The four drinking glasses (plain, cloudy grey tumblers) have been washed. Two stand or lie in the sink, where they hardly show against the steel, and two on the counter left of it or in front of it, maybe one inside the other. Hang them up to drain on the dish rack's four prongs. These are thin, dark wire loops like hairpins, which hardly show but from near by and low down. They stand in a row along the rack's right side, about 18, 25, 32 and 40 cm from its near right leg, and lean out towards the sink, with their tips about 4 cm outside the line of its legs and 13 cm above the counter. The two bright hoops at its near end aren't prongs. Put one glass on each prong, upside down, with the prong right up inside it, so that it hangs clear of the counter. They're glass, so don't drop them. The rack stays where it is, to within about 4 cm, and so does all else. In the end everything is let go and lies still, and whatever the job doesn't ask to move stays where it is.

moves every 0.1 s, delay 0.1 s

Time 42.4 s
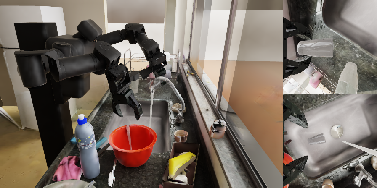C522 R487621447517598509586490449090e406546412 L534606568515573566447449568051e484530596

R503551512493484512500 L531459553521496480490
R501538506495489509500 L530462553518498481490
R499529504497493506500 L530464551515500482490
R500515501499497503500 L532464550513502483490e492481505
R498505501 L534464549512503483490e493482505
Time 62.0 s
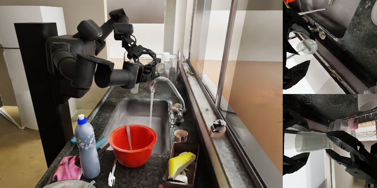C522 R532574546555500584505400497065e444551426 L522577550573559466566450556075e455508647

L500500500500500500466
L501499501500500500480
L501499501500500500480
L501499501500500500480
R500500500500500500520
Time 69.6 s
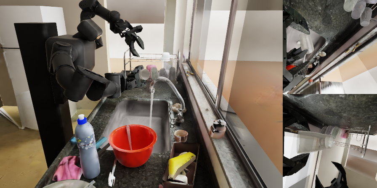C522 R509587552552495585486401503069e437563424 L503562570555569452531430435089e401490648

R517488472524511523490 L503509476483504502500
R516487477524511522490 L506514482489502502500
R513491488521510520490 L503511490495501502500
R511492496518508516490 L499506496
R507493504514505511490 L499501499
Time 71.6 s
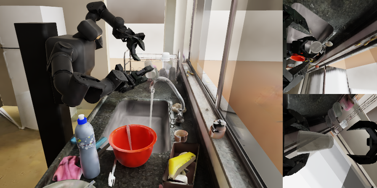C522 R520581542576488564529418450069e434569424 L505565559551557436529418451089e412495653

L511519482
L512521479
L513522479
L514522479
L511518484
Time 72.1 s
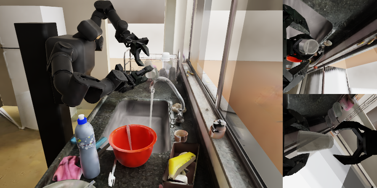C522 R520581542576488564529418450069e434569424 L512573550552556436528418451089e427492648

L507514488
L504507494500501501460
L501503498500501500460
L501501500500500500460
L500501500500499500466
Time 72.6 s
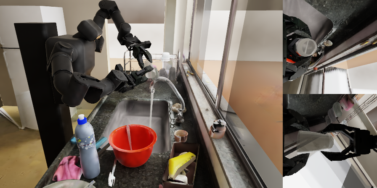C522 R520581542576488564529418450069e434569424 L515577546551557435528418450063e436491643

L500500499500500500474
L500500499500500500473
L500500500500500500473
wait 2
R499500501500500500520
R499500501500500500520
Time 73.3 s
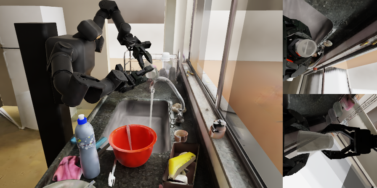C522 R520581542576488564529418450070e434569424 L515577546551557435529418450060e436491643

R499501500500500500517
R502503497499501500509
R495504491 L507499506
R487505485 L515498512
R475507478 L521495527508499502490
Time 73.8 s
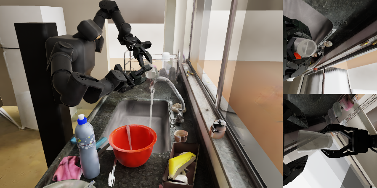C522 R518580540576488564528418451089e432568423 L516577547550557435529418450060e435491643

R468509472 L522494538516498505490
R467510469 L509489549524498504490
R468510469 L492490558529499505490
R475509474 L484492560530500504490
R482508480 L486494561529500503490
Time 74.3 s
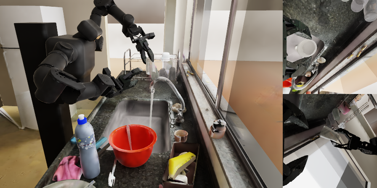C522 R502582528575487564528418450089e415561415 L517577571543583464537448423060e427485639

R491505490 L486497562530500502490
R497504496 L489497563531499500490
R499502499 L491497562532499499490
L491497561533499499490
L495500550529498498490
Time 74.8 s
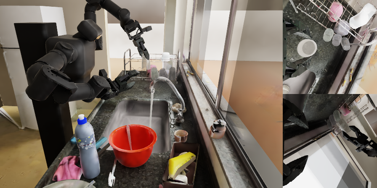C522 R499584524576488564528418451089e409558413 L510577604541590516538499408060e418478627

L498503538525497498490
L498507527519498499490e515499489
L499509520514499500490e517502501
L499508508505500501490
L500503502
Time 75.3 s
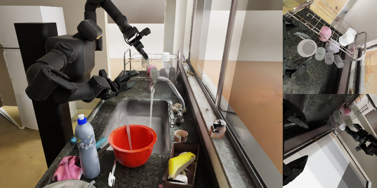C522 R499584524576488564529418451089e409558413 L510579620542577548542530414060e421475617

hold
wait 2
L501507504
L502515507
L499521508501500500490
L499523508
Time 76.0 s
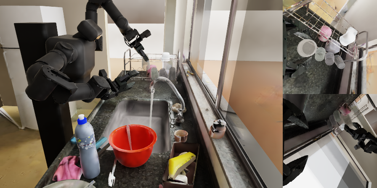C522 R499584524576488564529418451089e409558413 L511583622543577548542530414060e424476617

L498524508
L498523508
L498523508
L498524508
L498524509
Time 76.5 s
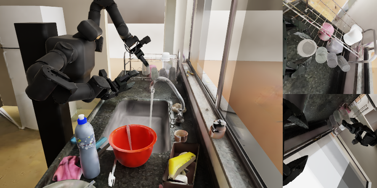C522 R499584524576488564529418451089e409558413 L511594625543576548542530414060e433477616

L498524509
L498520507e518504486
L497518506e515503484
L499509505501500500517
L498504503500499501517
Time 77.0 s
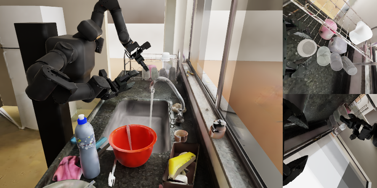C522 R499584524576488564529418451089e409558413 L511604628543576548542530414060e441480613

L499501501500500500514
L499500501500500500506
L498501500
hold
hold
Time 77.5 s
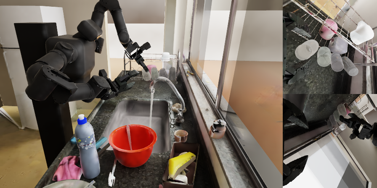C522 R499584524576488564529418451089e409558413 L511604629543577548542530414075e442480613

hold
L497490496
L494481491
L494468479
L492460470
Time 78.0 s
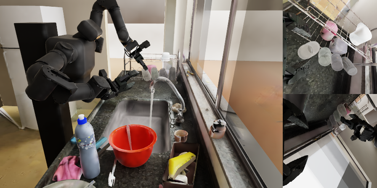C522 R499584524576488564529418451089e409558413 L508599627541577549542531415075e437478613

L496460462
L499464459
L499473466e492501513
L500480474e500504518
L501492484
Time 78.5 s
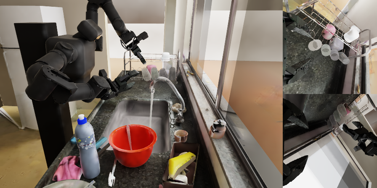C522 R499584524576488564529418451089e409558413 L505583611542576549542532415075e425475614

L502497493
hold
hold
hold
hold
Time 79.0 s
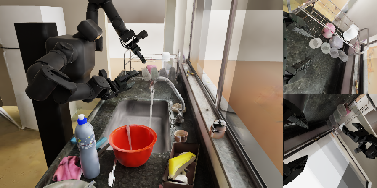C522 R499584524576488564529418451089e409558413 L505582608543577548542531414075e425475616

hold
hold
hold
hold
hold
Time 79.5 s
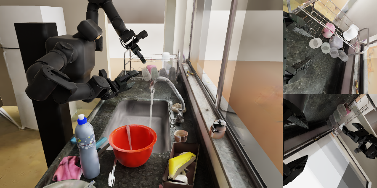C522 R499584524576488564529418451089e409558413 L505582608543577548542531414075e425475616

hold
hold
hold
